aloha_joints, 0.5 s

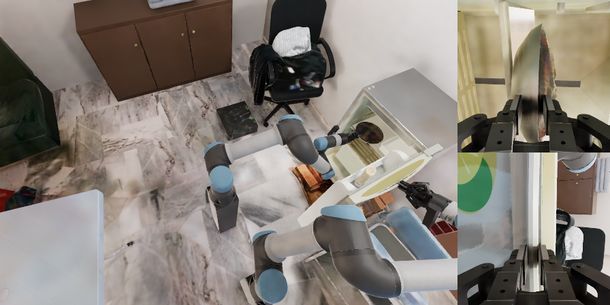R joints -202 -64 65 -51 -37 -224, 640 -149 267, -7 88 -47, 1 47 88, 11. L joints -190 -17 70 -224 -86 -91, 915 236 -60, 98 -11 -15, 15 -2 99, 21. Camera -158 -186 1177, 20 45 -87, 91 -41 0
[-3.320, -0.291, 1.219, -3.913, -1.502, -1.584, 0.24, -3.519, -1.124, 1.133, -0.887, -0.653, -3.911, 0.13]

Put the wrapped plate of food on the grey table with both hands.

[-3.324, -0.311, 1.286, -3.973, -1.498, -1.585, 0.20, -3.519, -1.124, 1.133, -0.887, -0.653, -3.911, 0.00]
